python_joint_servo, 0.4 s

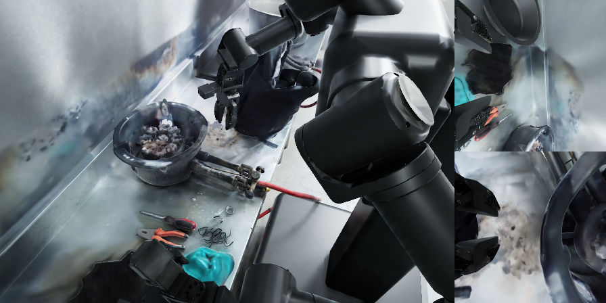R joints -54 -59 77 -101 -38 62 23, 407 -315 77, 10 9 -99, 83 -55 4, 42. L joints 48 22 39 -140 34 40 -17, 324 395 230, 81 -12 -58, -14 -99 1, 82. Camera 59 544 844, 25 -66 -71, -93 -36 1
right.servo_j([-0.937, -1.021, 1.336, -1.768, -0.663, 1.084, 0.406])
right.gripper.move(0.042)
left.servo_j([0.841, 0.390, 0.672, -2.442, 0.590, 0.699, -0.298])
left.gripper.move(0.082)

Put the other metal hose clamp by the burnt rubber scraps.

right.servo_j([-1.024, -0.978, 1.452, -1.631, -0.522, 1.020, 0.582])
